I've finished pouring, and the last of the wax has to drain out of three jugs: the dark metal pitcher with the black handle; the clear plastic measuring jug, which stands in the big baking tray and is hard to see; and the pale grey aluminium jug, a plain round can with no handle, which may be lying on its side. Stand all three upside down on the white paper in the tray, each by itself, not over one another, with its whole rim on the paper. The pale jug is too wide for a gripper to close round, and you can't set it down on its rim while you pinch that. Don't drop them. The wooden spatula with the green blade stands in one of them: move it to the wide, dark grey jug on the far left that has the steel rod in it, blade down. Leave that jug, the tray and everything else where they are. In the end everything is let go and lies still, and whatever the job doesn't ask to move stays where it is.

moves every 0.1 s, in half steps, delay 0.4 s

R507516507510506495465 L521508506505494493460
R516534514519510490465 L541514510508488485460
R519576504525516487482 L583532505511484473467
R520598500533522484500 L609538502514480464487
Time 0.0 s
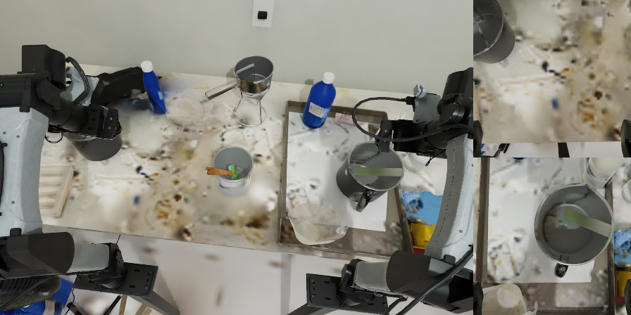C556 R596635354504586550600501491098 L419635362504588548599501489099

R519616494535526484500 L631548498512480459494
R518618496537526484500 L635548502509478455500
R518616498537526484500 L637548505507478453500
R518614498537526486500 L639548505503480451500
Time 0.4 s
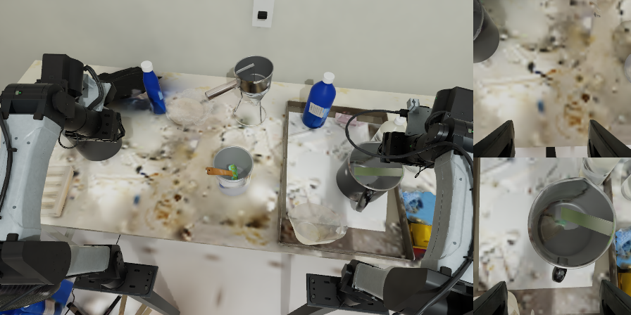C556 R597646352508585553599499487064 L428641362510587548599494491050

R515608494533522488500 L639546503499482452500
R513602491529520491500 L639544503497484452500
R510570495519514492500 L627544501494488458500
R504544498513508495500 L614548498490492465500
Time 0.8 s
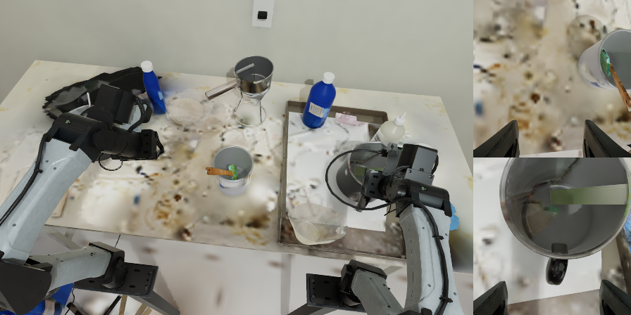C556 R597673346518579558597495476064 L452654358525584547597475493047

R505508506510504497500 L574536498492496479500
R502498504506502497500 L540524498493498491500
R502494504 L518504500
R502496502 L508500501
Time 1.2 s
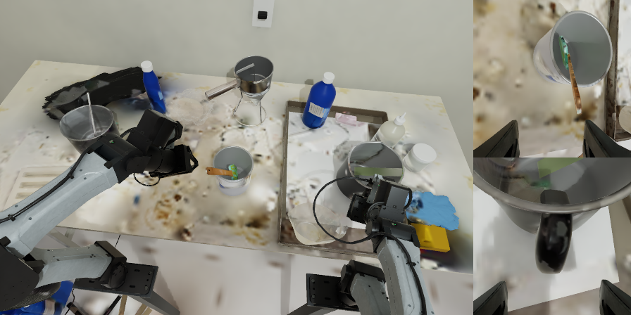C556 R597694341525575561595494469064 L474666354540581542590457497047

R502494502 L506498501
R502496502 L504498502
R502496502 L504498502
R502496502 L504498502
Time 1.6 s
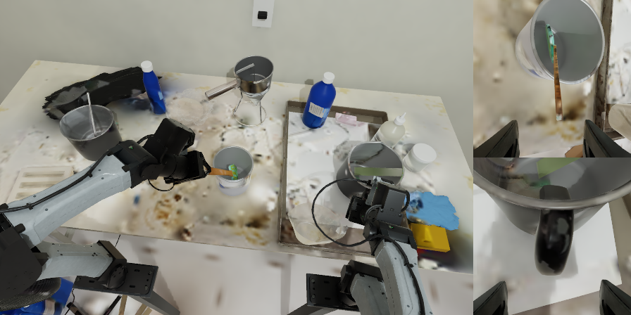C556 R597694341525574562595494468064 L479670353543581540589454498047

L504498502
L502498500
L502496500
L502496500
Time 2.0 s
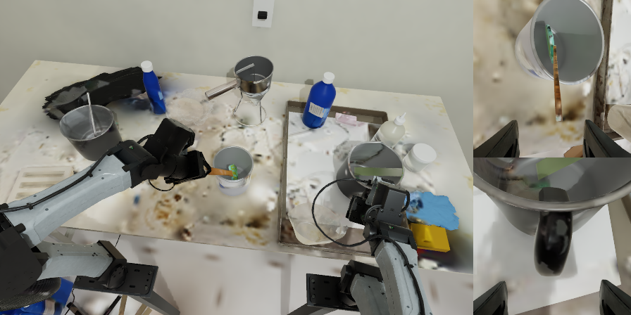C556 R598694342526574563595494468064 L479670354543581540589454499047

hold
hold
hold
hold
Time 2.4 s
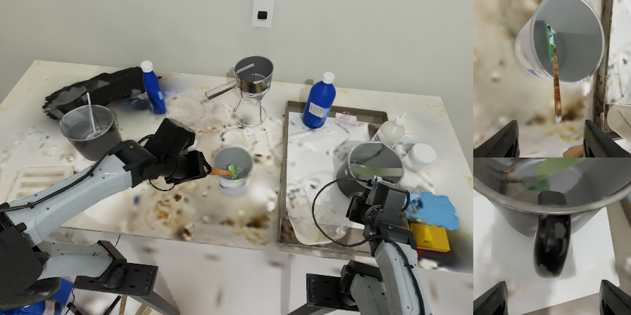C556 R598694342526573563594494468064 L479670354543581540589454499047

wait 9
R509504527506502499485 L514508515506500499500
R518508554514502497485 L525518529510502499500
R523522562512502497492 L532532535508502499500
R524530560510502499500 L528546535506500503500
R518524540506502499500 L516548520501500506500
R513518525504502500500 L505548510499500508500
R508508515 L496540502497500508500
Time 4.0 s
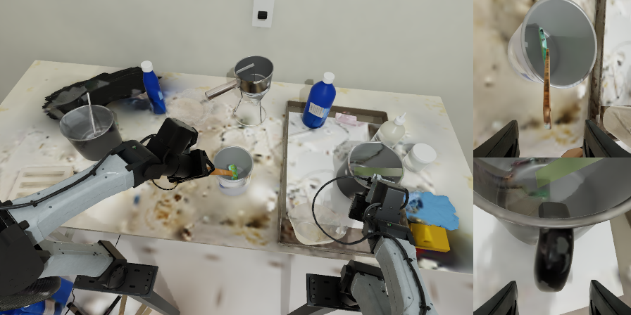C556 R599697346526573563594494467050 L483670356545579542587452497047

R507504507 L492534499497500508500
R507500505 L490530497499498508500
R504500502 L490528497499498508500
R504502500 L490528497499498508500
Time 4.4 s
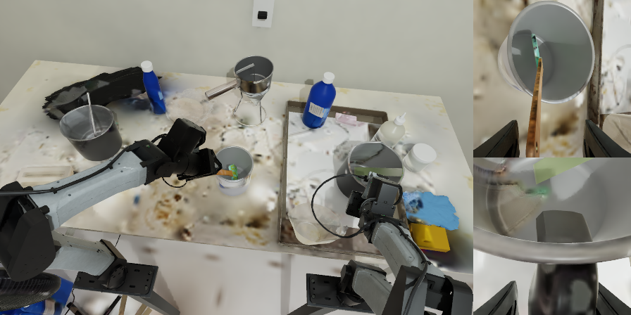C556 R600703350526574562594494467050 L486674359546579542587452496047

R504502498 L488528497497498508500
R504502500 L490524497497500506500
L492516499
L496508500
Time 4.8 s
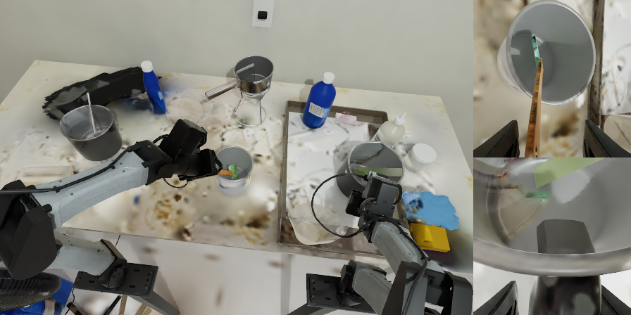C556 R601702351527573563594494467050 L486675359545579542588452496047

L498502500
hold
hold
hold
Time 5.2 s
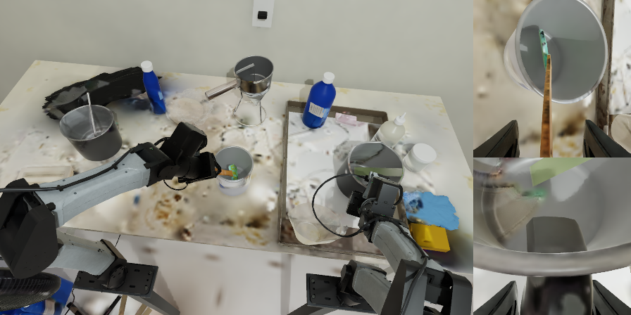C556 R601703350527573562594494466050 L485678358543580541589454497047

R498500496498500500460 L498500496498500502460
R497502492494500503460 L495500492496500502460
R494488485488500501469 L486480483493500507475
R497474476482500500478 L475460473489500509495
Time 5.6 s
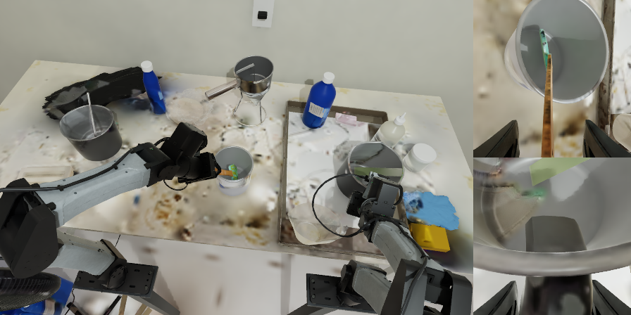C556 R601703350527573562594494466050 L485678358543581541589454496047

R501440474475498491478 L464408460487500511500
R508412477472498481478 L457364452487500509500
R506388503463488458490 L453328459493498507500
R503370532457478438490 L450320467497496506497
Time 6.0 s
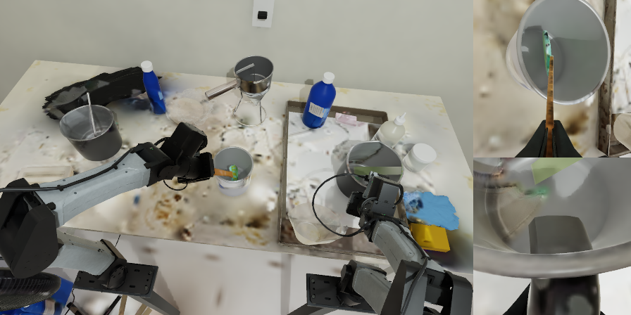C556 R600702350525575561594496466022 L485677358542582540590456497005

R498370557459472432490 L426350504499484512497
R501378562461472432490 L404380540500472520497
R506394552461476432490 L376430578499458528497
R507402548459476432490 L361460593499452532497
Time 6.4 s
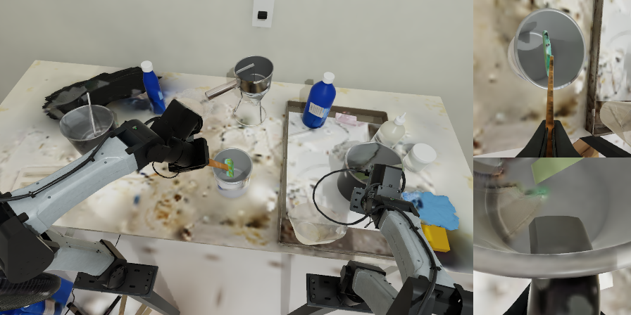C556 R599693347528584547595483474022 L482656355540583539590457497005

R503412548461476432490 L346474585497450532497
R501418548461474432490 L341470575499450530497
R499430548460474430490 L336468562501452528497
R501438548460472430490 L333472552499454528497
